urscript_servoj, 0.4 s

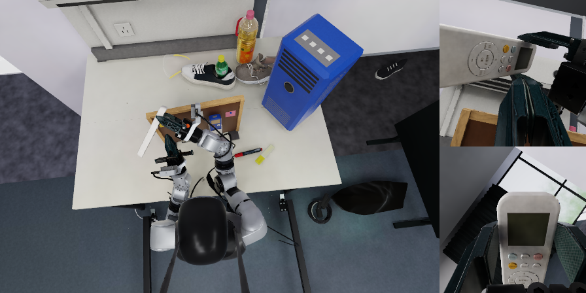R joints -70 14 -19 7 87 52 -22, 340 119 377, 42 82 38, 59 7 -80, 47. L joints -15 2 -17 -36 4 -4 24, 290 110 328, 68 15 72, -2 -98 22, 0. Camera 28 -39 1004, 31 -2 -95, -7 -100 -1
servoj([-1.2179, 0.2517, -0.3391, 0.1199, 1.5178, 0.9156, -0.3813]) # right
rq_move(108) # right
servoj([-0.2652, 0.0323, -0.2984, -0.6294, 0.0773, -0.0716, 0.4214]) # left
rq_move(255) # left

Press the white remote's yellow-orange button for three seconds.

servoj([-1.2718, 0.2542, -0.3898, 0.2739, 1.6213, 0.9413, -0.2744]) # right
rq_move(246) # right
servoj([-0.3368, -0.0213, -0.2808, -0.5393, -0.0061, -0.2884, 0.4294]) # left
